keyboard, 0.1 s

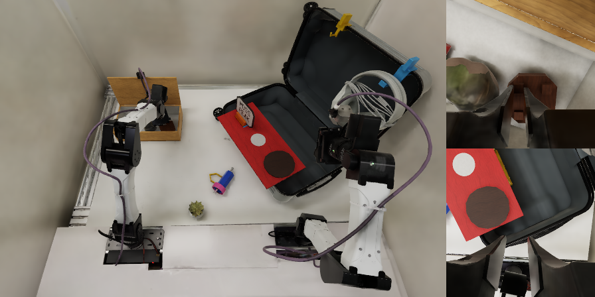R 313 642 380, -4 71 71, 100 0 5, 29. L -273 910 688, -23 82 52, 92 0 40, 13. Camera 950, 1 86 52, 100 -2 0

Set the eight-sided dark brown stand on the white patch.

L> r3 x13
